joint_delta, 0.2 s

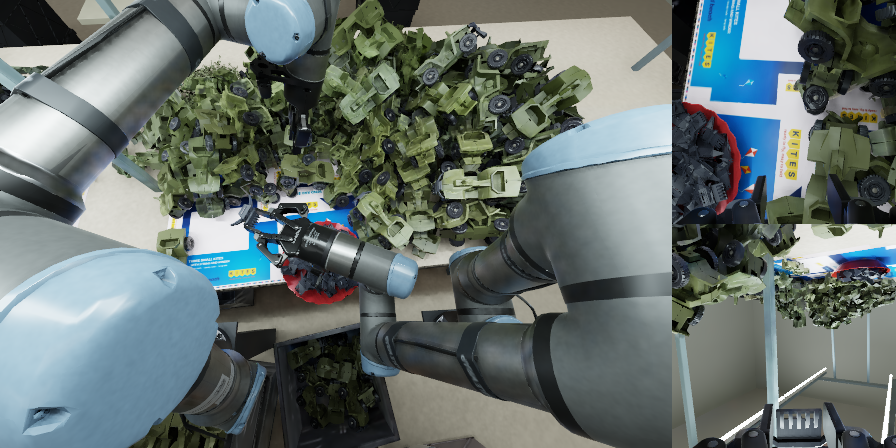R joints -4 -105 -143 66 69 181, 264 145 307, 42 91 -5, -91 42 1, 38. L joints -111 -108 -74 -103 99 -121, 484 71 277, -19 25 -95, 97 18 -15, 46. Camera 70 2 759, 37 -4 -93, -6 -100 2

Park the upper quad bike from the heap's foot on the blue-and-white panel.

R500500500500500500463 L418435435680625480501
